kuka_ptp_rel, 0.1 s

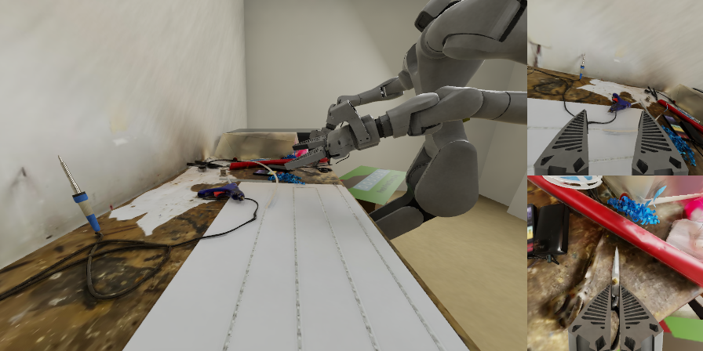R joints -105 -87 16 -119 131 -37 -53, 397 -388 20, 30 -6 -95, -21 -98 -1, 16. L joints 141 -17 -10 -168 -16 31 -11, 354 266 201, 93 1 -37, 11 -96 27, 116. Camera 176 886 327, 39 -88 -28, -91 -41 -1

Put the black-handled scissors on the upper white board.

R: PTP_REL {A1 -0.40, A2 0.85, A3 1.87, A4 -0.24, A5 0.61, A6 -1.29, A7 -1.38}
R: GRIP(0.0)
